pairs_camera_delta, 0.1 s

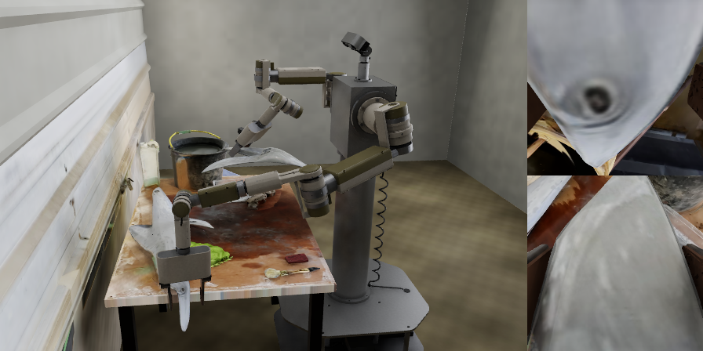R -107 -100 1961, -57 58 58, 51 -31 80, 70. L -228 375 1420, 0 95 32, 95 -9 29, 84. Camera 835, 0 -94 -34

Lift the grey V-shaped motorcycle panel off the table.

R: position x=-1 y=+2 z=+3 rotation rx=+0.1 ry=+0.5 rz=-0.1 grip=-41 | L: grip=-1
